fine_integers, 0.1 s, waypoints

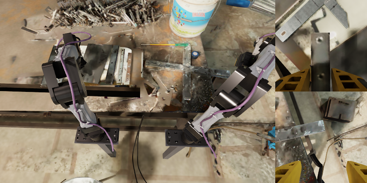R 297 -479 181, 44 -16 -88, -34 -94 0, 56. L 329 373 65, 23 33 -92, 77 -64 -4, 24. Camera -197 25 803, 48 0 -88, 3 -100 1
29731,-47905,18126,29244,-5090,7304,5595,32924,37289,6506,-26199,-12105,-5162,2439

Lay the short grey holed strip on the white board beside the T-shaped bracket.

29687,-47855,18084,29239,-5126,7334,5650,33893,37972,7510,-28263,-8501,-6181,0
